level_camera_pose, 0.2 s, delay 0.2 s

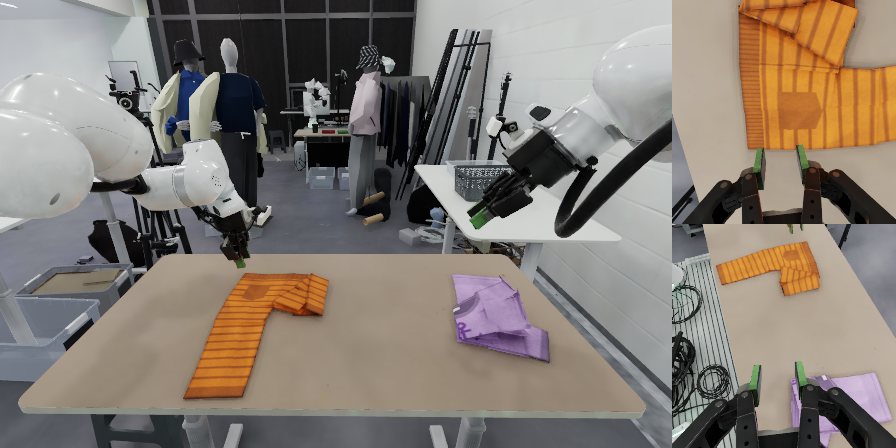R 260 236 566, -63 76 16, 27 2 96, 37. L -270 468 819, 17 98 7, -8 9 -99, 36. Camera 563, 0 40 92, 100 1 0
R565559392437576516527502596037 L433617455517598507492509401036

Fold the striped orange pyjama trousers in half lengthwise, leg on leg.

R565559392437576516527502596036 L434621469518598506491508401036
